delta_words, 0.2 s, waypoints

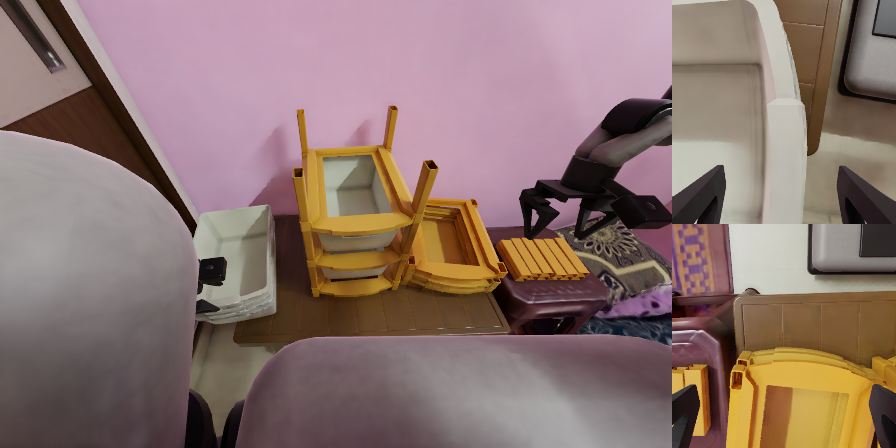R 395 328 286, -1 97 -26, -100 -1 0, 89. L -276 490 250, 40 90 19, 18 13 -98, 56. Base. Camera 721, -1 72 69, 100 1 0

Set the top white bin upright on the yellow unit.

R right 0 tipaway 0 close 1 L down 3 tipaway 0 open 1 B500500500
